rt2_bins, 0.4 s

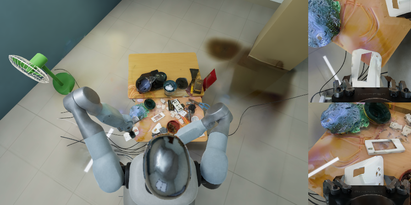R 323 2 49, 48 25 -84, 44 -90 -1, 87. L 295 206 94, 0 0 -100, -84 -54 0, 66. Camera 4 32 1358, 40 -1 -92, -2 -100 0

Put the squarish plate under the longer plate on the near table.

0 126 131 116 129 126 129 73 128 128 128 128 128 128 125
